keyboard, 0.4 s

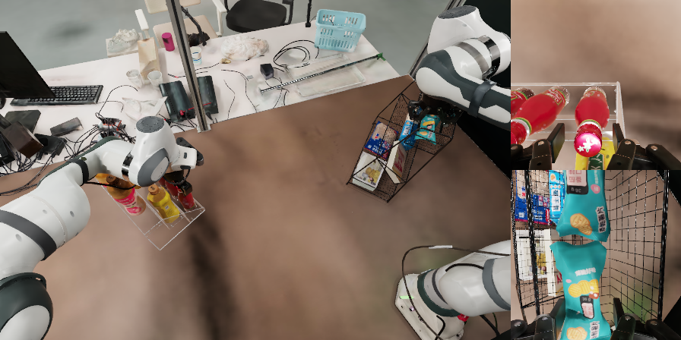R 547 660 567, 29 95 -16, 83 -33 -45, 54. L -268 876 469, -1 100 0, 73 0 -68, 56. Camera 1047, 0 85 53, 100 0 0

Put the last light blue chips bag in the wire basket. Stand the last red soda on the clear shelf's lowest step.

R> a5 r48 w5 x1 L> d1 r32 w2 x1
